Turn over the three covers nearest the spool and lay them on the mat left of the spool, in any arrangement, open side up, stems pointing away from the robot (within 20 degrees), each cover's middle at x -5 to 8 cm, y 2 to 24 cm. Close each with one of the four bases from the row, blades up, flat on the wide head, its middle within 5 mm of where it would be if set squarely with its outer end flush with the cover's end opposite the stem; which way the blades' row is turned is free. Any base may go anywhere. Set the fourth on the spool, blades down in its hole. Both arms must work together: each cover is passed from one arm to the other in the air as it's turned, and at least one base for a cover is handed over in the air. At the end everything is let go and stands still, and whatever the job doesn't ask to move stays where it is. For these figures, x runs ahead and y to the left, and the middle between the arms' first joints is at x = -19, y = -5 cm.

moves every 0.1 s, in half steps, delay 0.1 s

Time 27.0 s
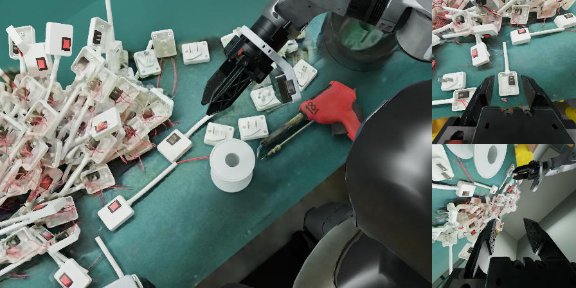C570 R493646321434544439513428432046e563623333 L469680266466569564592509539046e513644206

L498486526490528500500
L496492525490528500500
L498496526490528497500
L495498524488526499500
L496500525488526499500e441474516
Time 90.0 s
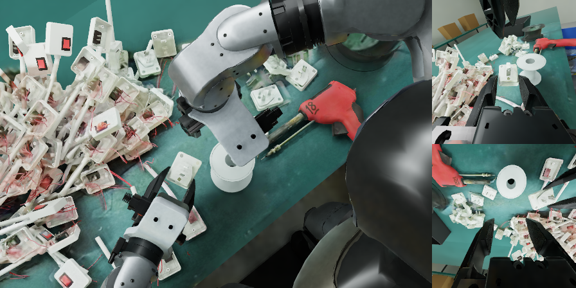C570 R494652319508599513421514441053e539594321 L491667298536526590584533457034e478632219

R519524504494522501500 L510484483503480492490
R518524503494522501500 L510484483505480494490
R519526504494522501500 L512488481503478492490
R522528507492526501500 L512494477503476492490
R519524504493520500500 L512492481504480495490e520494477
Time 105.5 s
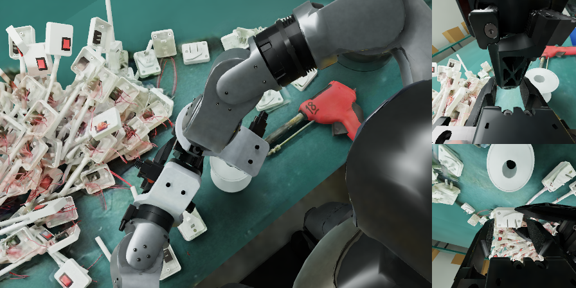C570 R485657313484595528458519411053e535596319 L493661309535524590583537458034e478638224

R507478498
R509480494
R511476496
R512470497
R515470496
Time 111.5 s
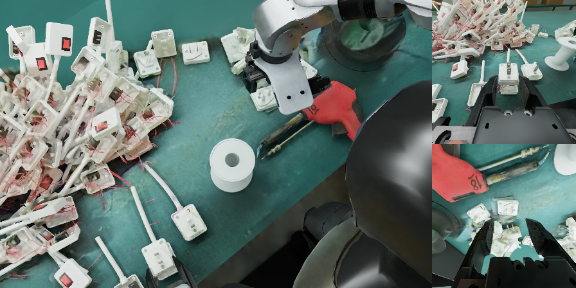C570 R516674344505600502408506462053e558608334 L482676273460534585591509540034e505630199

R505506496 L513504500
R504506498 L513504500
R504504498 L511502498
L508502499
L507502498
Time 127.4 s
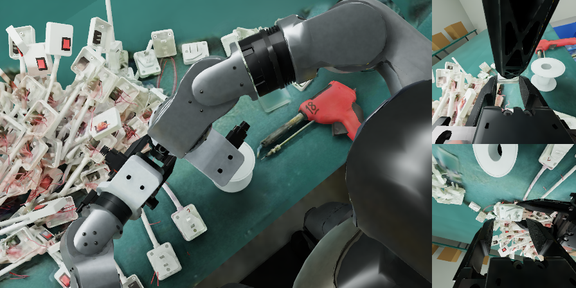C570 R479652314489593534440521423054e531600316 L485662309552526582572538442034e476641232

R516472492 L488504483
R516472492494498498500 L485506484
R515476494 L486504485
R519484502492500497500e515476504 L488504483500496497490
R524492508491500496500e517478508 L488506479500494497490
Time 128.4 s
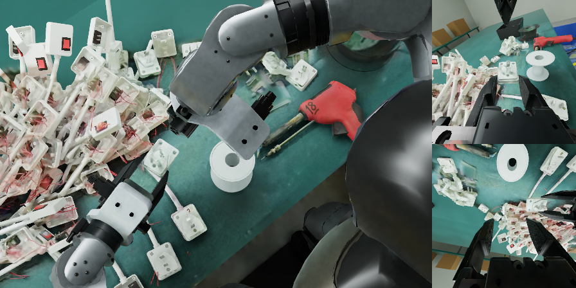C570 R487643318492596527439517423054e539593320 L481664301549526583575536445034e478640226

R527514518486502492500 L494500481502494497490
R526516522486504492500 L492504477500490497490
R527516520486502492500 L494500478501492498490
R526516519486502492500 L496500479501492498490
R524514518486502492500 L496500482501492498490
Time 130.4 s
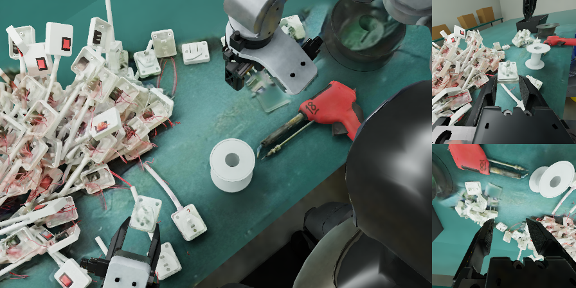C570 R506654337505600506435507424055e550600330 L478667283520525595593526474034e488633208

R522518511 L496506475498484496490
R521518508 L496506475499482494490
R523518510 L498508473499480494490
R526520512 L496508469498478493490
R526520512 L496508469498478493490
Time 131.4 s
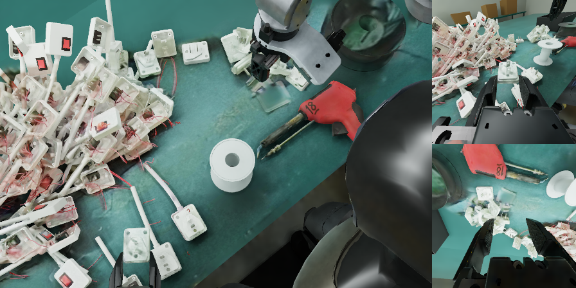C570 R515660343505600505435507424055e557603333 L475669273495527596598519500034e496628201

R522518507 L499510472497478490490
R524520508 L497512470497476490490
R526520509 L497512468497472490490
R521516506 L499512474496480492490
R519516504 L502514474496480492490
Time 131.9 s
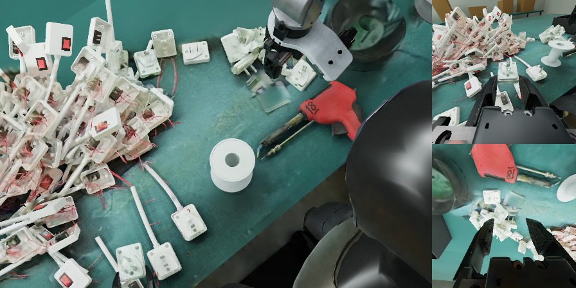C570 R520664346505600505435507424055e561606334 L474670269479528594597514517034e501627199

R521518506 L500516473494478491490
R524520508 L501518468496474489490
R524518508 L503518472496476489490e533498492
R521516506 L505518474496478489490
R519516504 L505520476494482491490
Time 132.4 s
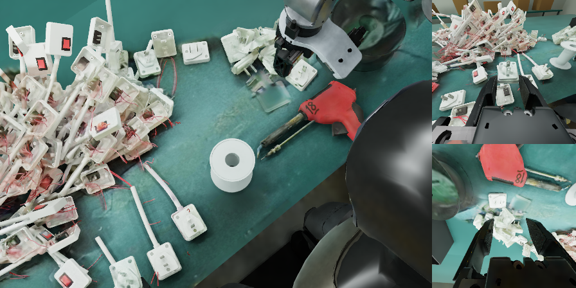C570 R524667349505600505436507424055e563607334 L473671265465530589594510534034e506626197

R516514502 L507518480495488494490
R514514501 L506518482495488494490
R514512501 L510520483493490492490
R514512501 L512522484494490491490
R514512501 L514522485496490492490
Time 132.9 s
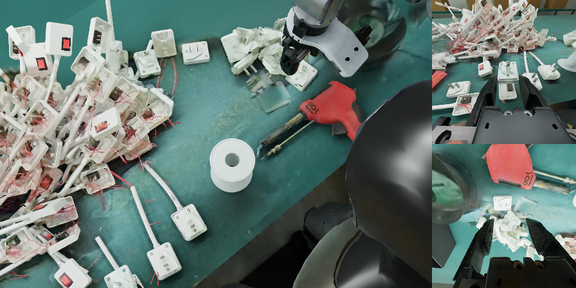C570 R527669350504600505436507424055e565609335 L471673263457532584590508543034e509627197

R511512498 L514520488496492492490
R511510498 L513518490495496494490
R510510497 L513518492495498494490
R511512498 L512518494496496495490
R511512498 L514520495496496495490
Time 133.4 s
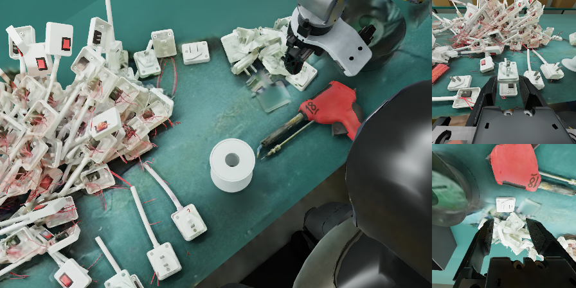C570 R529671351504600505436507424055e566609335 L471674262453534582588506548034e510627197

R511510498 L515520494496496495490
R510510500 L515520494495498496490
R510512497 L513520492495500496490
R510514497 L513520492495502496490
R507512498 L513520490494502495490
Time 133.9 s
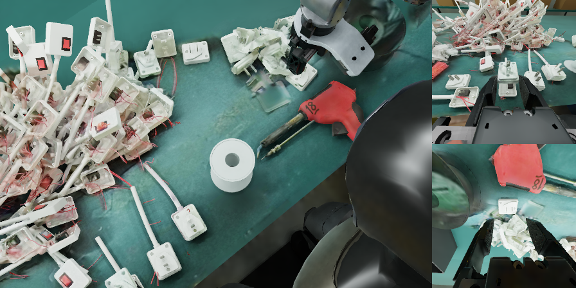C570 R530672352504600505436507423055e567610335 L471675263451533581587505550034e510629197

R505512496 L514518491495500496490
R505514496 L514518491495500496490
R504514495 L514518491495500496490
R502512494 L513516490495502496490
R501508496 L512514491495502496490
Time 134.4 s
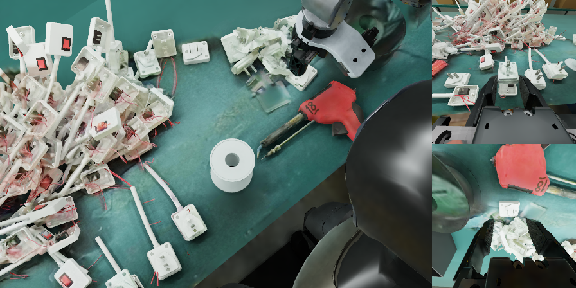C570 R531674352505600505436507423055e567611335 L471676263451534580586505550034e511629198

R504506495 L512514491
R504506495 L512512491
R504504495 L510512493
R504504495 L508508496
R504504495 L505504496
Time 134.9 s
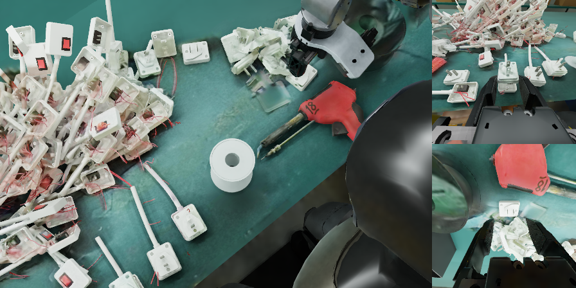C570 R531674352505600505436507423055e567611335 L472678262452536580587505549034e511629197

R502502497
hold
hold
hold
hold
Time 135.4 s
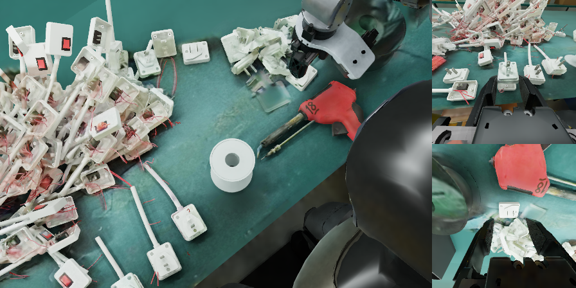C570 R531675352505600504436506423055e567612335 L472678262453536580587505549034e511629197

R500508500 L500504500
R500516500 L500508500
R500520500 L500512500499498502490
R497518500 L499510502
R499516502 L499510502498500503490
R499516502 L499508502
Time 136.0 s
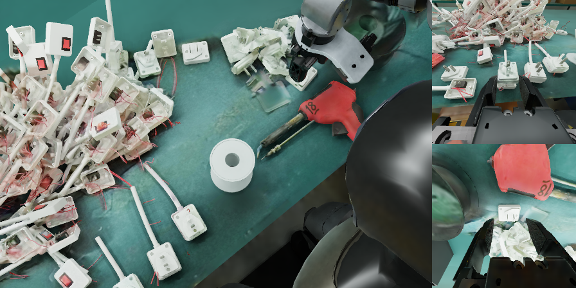C570 R531678351505600504437506423055e567613335 L473680261452537580587506550034e512631198

R499514504 L499506502
R498514503 L499506502
R500512503 L497506500
R500512503 L499506502499500502490
R500512503 L499506502
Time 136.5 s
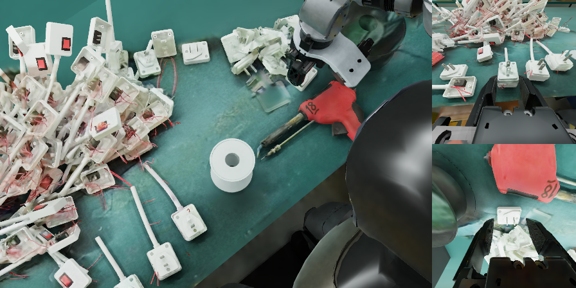C570 R531681351505600504437506423055e566615335 L473681261452537579587507550034e512632198

R500512503500502500500 L498504503
R503512502 L497506500
R503512502 L499506502499498502490
R503514502 L499506502
R502514501 L498504503
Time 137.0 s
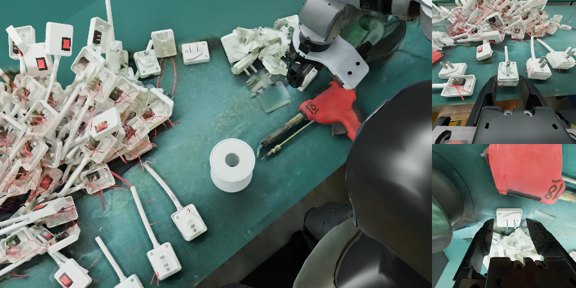C570 R531683351504600503436505423055e566616335 L473683261451537579586508550034e512633199

R503514502 L499506502
R503510502 L499506502
R505506504
R503504502
R504504501
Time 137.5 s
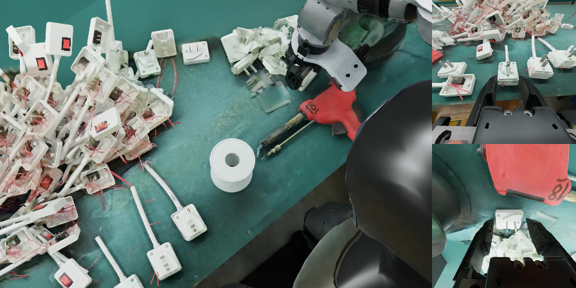C570 R530684351504600504436505423055e565617334 L472684261451537579586508550034e512634199

R506504502
R504502501
R504502501
hold
hold
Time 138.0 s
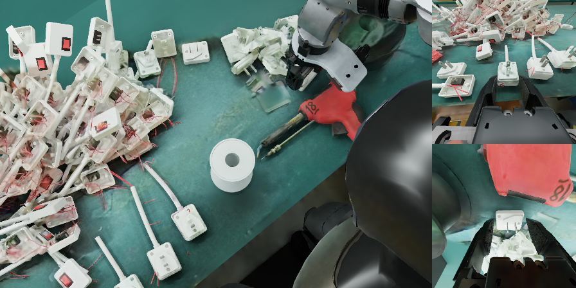C570 R531685351504600504436506423055e565617334 L472684262451537579586508550034e512634199

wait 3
R500500500498500499482 L500500500497500500532
R500498500498500499482 L500498500499500502532
R500498500500500500489 L500484503500502500523
R499498502500498500494 L502470504502502501505
R497500500500498500494 L499464504
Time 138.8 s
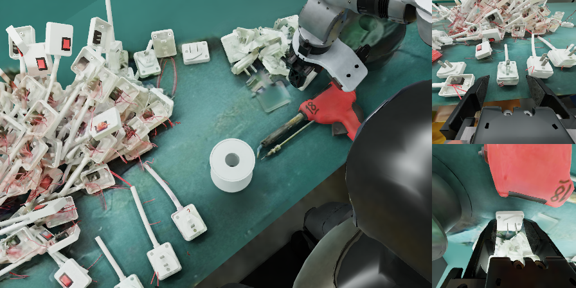C570 R531685351505600503436506424043e565617334 L473683261452539579587509549065e512633199

R500482500500500500494 L501454516507508500500
R502462497499500502504 L508446529510516500500
R500440490492502511500 L516442539514524498500
R492432481484500518500 L518444546514526498500
R479432472474502528500 L520448547517530498500
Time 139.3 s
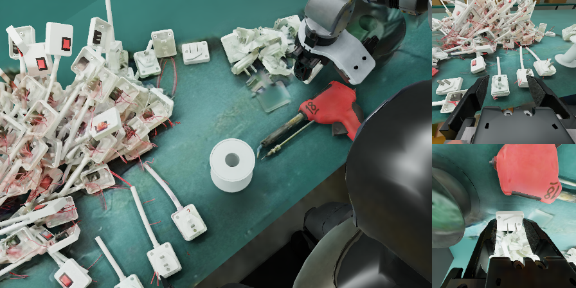C570 R533678352503600502435504424043e568613335 L475674266461535585592507539065e508627197

R467436460469500534500 L521450548517532498500
R459440454467502538500 L521450548518534496500
R453442452466502539500 L520448553520536497500
R447446448466502539500 L522448551520538497500e470510513
R448448449466504539500 L522448551520538497500e469514514
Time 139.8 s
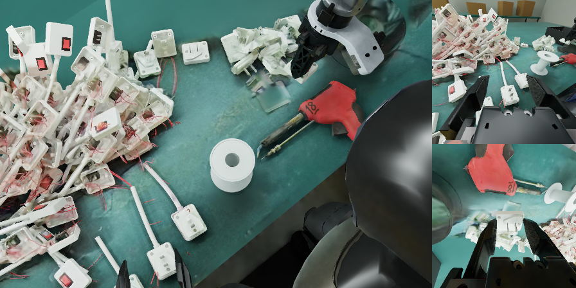C570 R527666345480596481436473428043e573609334 L481665275486526596599502514065e501625199

R448450449466504539500 L523450550521540496500
R448450446464504541500 L524452548521542496500
R445448446466504542500 L522454547519542494500
R446446449466504542500 L522462541516540495500
R444444451466504542500 L520462543516540495500
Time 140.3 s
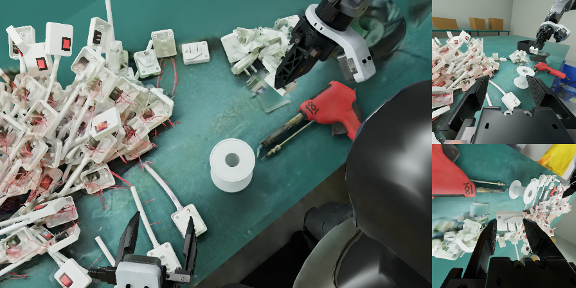C570 R519656335456580460446441441043e576610334 L487654285519511598598501481065e493629204

R448446453466504542500 L520462543515540494500
R449446454466504542500 L520462540515540494500
R452446457466504542500 L521464538515540494500
R454446461466504542500 L518466536515538494500
R456448462466504542500 L515468536513538492500
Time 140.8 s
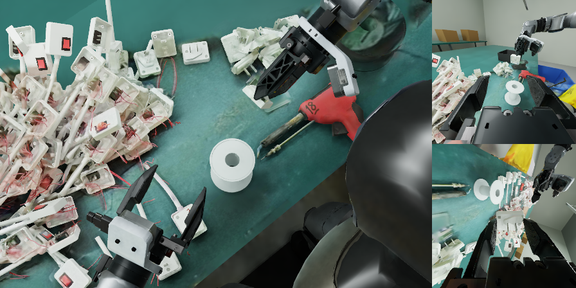C570 R511648326436554445463416460043e578614333 L492646293550498587587504450065e483635214

R459450464468504543500 L515472534512536494500
R462452467466506545500 L513472532512534494500
R466454472468506543500 L514474528512532494500
R468458476469504542500 L511474528512530494500
R473464482474504535500 L509480522511524496500
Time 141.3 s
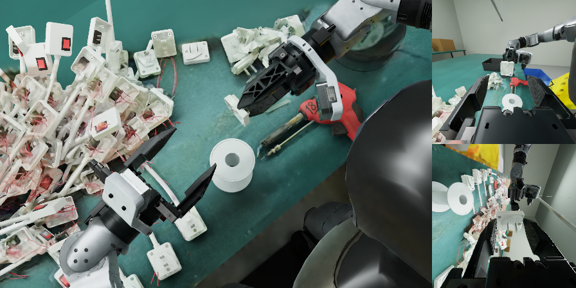C570 R504642319424519438488402484043e578621333 L496640299572488569570508429065e478640228

R481472488478504529500 L504484515507516498500
R486476495482504524500 L502486511506512499500
R489478494486502522500 L500484513507510500500
R491482498490504517500 L499486512507506500500
R493486500493504512500 L500488510
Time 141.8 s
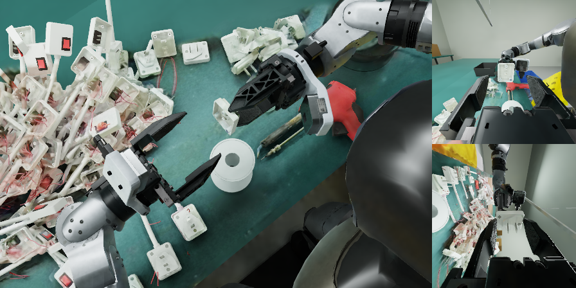C570 R501639317421497438505400499043e576627331 L497638302579483559560510421065e476642235

R492486497493502510500 L503488510504502501500
R490486493494500508500 L504486511
R490486493494502508500 L504486511506502502500
R492486497494502508500 L503488510
R491486496495502506500 L502488511
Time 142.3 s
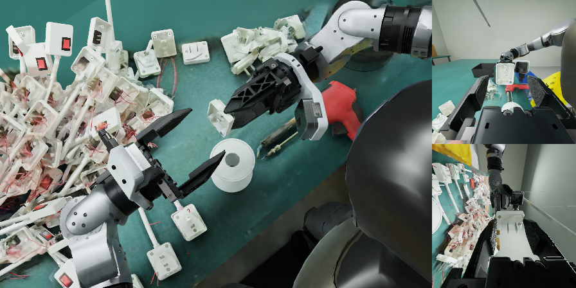C570 R500638316421492439509400501043e575629331 L499639303581483557558510419065e476643237

R491484496495500506500 L502488511
R490484497496502505500 L504488511
R491484496496500505500 L503488510
R491484496496502505500 L506486509
R490484493496500505500 L507486510
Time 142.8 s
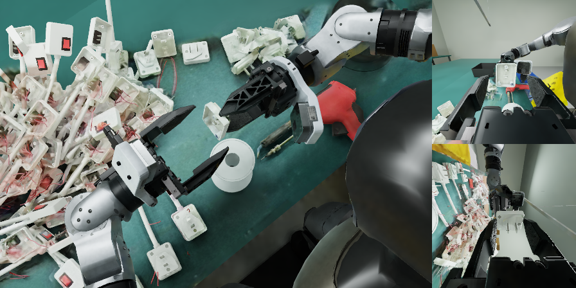C570 R498638315421491440509400502043e575630331 L500639304580483557559509420065e477644238

R492484497496500505500 L504484508506502502500
R495486496 L502484507506502502500
R496486499 L501484506
R496488499 L501486506
R497488498 L499486504
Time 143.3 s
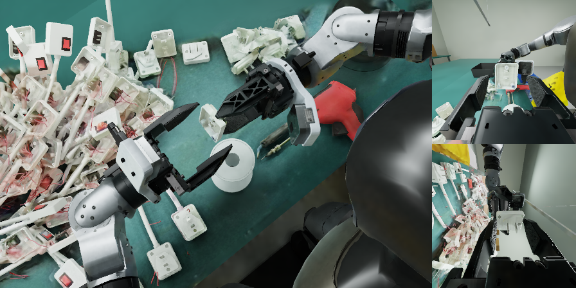C570 R497638314421491439510400502043e574630331 L501639305581483557559510420065e477644239

R497488500 L499484504
R497488500 L499484504
R498488499 L499484504
R500490500 L499488502
R500492500 L499490502
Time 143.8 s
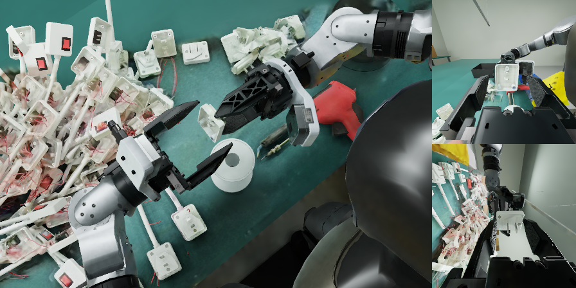C570 R497637314421490440510401503043e574630331 L501639306581483556558511419065e477644239

R499494502 L499492502
L499494502
hold
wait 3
L497496498502502497495
L492494497504504495495
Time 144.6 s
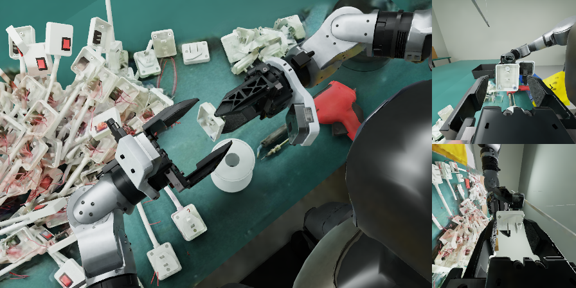C570 R497636314421489440511401504043e574630331 L501638306581483556558512420064e476644239

L491496498504502495490
L490500500500500497490
L493502500498498499490
L494502501498498499490
L494504501498498499490
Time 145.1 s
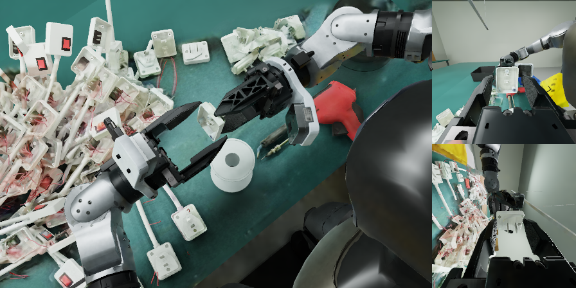C570 R497636314421489440511401504043e574630331 L500637305582480554557513419048e477644240

L496504499497500500490
L496504499497498500490
L498502499499500502490
L500502500500500500492
L501502498500500500494
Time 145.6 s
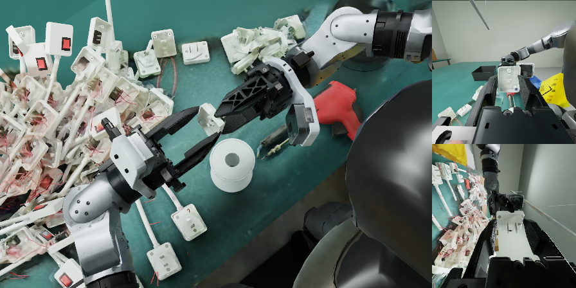C570 R497636314421489439511401504043e574630331 L500637306581480555558512419034e476644240

L501502498500500500495
R502500501500502500515 L500502500500500500494
R502500501500502500515 L500500500500500500504
R511502506500500500510
R521506508
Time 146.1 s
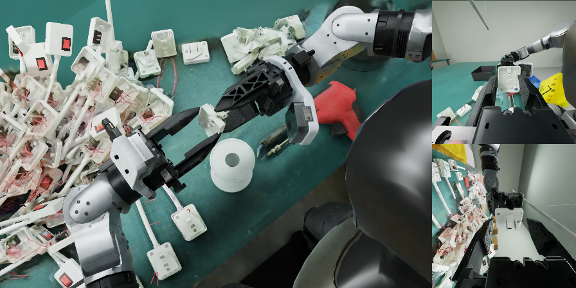C570 R497636315420488441512401503057e574630331 L500637305581480554557512419034e476644240

R518508509
R520510513 L504508501493500510500
R522510514 L507518500487500520500
R522512514 L511518498486502522500
R523512512 L516520499485504524500
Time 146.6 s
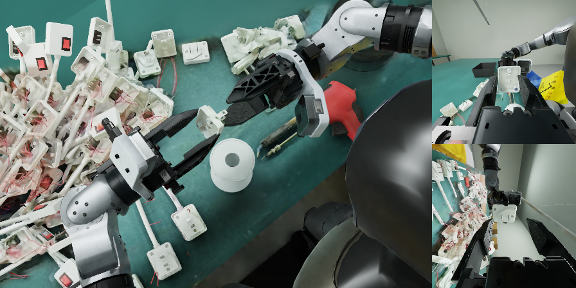C570 R500636318420488441513401503057e576629331 L499638305582487556558511419034e475642239

R526512515 L517520500482504527500
R524512515 L514518501485502524500
R524512515 L516520499484502525500
R525512516 L516522499481502528500
R525512514 L511520498484502525500
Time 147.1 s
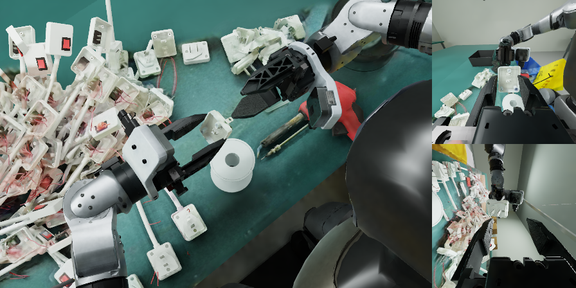C570 R505637321421488440513401503057e578628331 L502642305583508556555511417034e473638238

R525514514 L514522498481502526500
R526514515 L513524500478502529500
R522512514 L511520498482502527500
R524512515 L511526498480502530500
R525512516 L511530498476502535500
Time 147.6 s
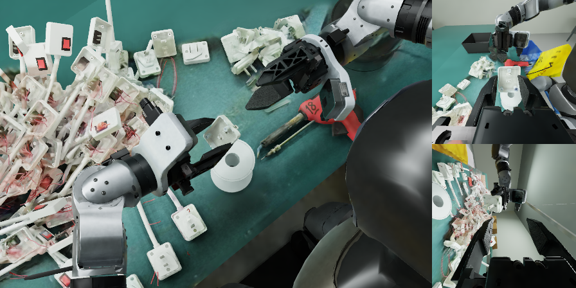C570 R509638324421487440513401503057e579627331 L504646305579531552552510415034e470632239

R527514518 L512532497473502540500
R525514516 L511536496471500538500
R517514510 L505528496480498527500
R515514506 L502526497481498526500
R514512505 L504524498481500526500
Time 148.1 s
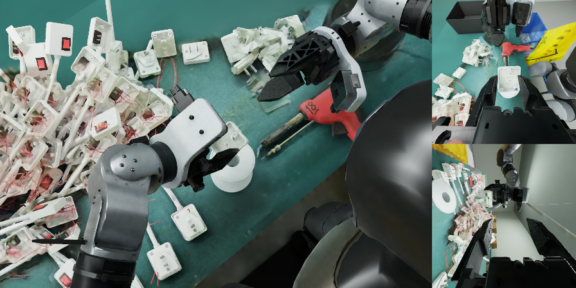C570 R513639327421487440514401503057e580626331 L506651305569557543549507413034e468627244

R515512506 L506522499482500527500
R514514505 L504524498484500525500
R509514504 L501524498485498524500
R508512503 L500520500485500524500
R508512503 L500518500486498522500
